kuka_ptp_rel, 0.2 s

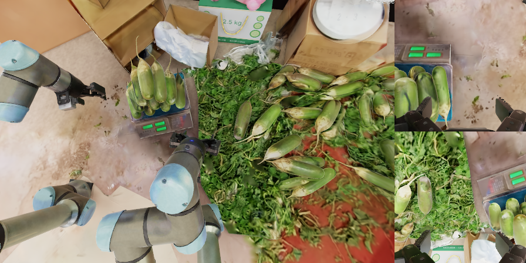R joints -72 -53 -112 -78 80 18, 368 -366 429, 48 -1 -88, 2 100 0, 87. L joints -100 -89 -87 -93 90 -30, 458 87 360, 0 1 -100, -37 93 1, 87. Camera 278 -426 1029, 17 11 -98, 16 -98 -8

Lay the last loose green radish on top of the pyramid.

R: GRIP(87.4)
L: PTP_REL {A1 0.95, A2 1.69, A3 -1.37, A4 -0.20, A5 -0.02, A6 0.95}
L: GRIP(87.4)
